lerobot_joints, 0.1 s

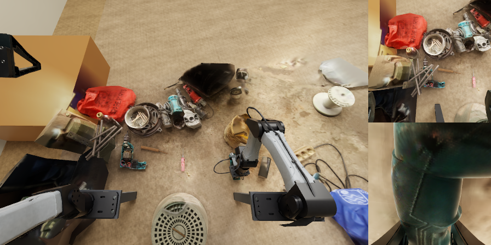R joints 1 208 85 24 2 -8, 127 -313 19, -17 -4 -98, 17 -98 1, 41. L joints 12 76 98 -83 6 12, 275 352 811, 49 1 -87, -2 -100 -2, 98. Camera 55 2 1059, 37 1 -93, 1 -100 0
{"right_j1.pos": 1.5, "right_j2.pos": 208.2, "right_j3.pos": 84.7, "right_j4.pos": 23.6, "right_j5.pos": 2.0, "right_j6.pos": -8.2, "right_grip.pos": 41, "left_j1.pos": 12.1, "left_j2.pos": 76.1, "left_j3.pos": 97.8, "left_j4.pos": -83.0, "left_j5.pos": 5.5, "left_j6.pos": 12.4, "left_grip.pos": 100}

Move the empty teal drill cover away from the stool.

{"right_j1.pos": 1.4, "right_j2.pos": 208.9, "right_j3.pos": 84.6, "right_j4.pos": 22.3, "right_j5.pos": 1.9, "right_j6.pos": -8.3, "right_grip.pos": 30, "left_j1.pos": 12.1, "left_j2.pos": 76.1, "left_j3.pos": 97.8, "left_j4.pos": -83.0, "left_j5.pos": 5.5, "left_j6.pos": 12.4, "left_grip.pos": 100}
